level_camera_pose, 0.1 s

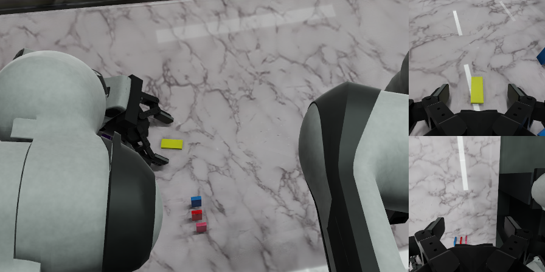R 221 644 236, -1 100 -4, 10 -3 -99, 85. L -76 922 423, 70 71 -7, -7 -2 -100, 85. Camera 945, 0 91 43, 100 0 0
R555661309499600496510497401085 L481730356570571493493498400085

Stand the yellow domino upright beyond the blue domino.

L481730356570571493491499400085
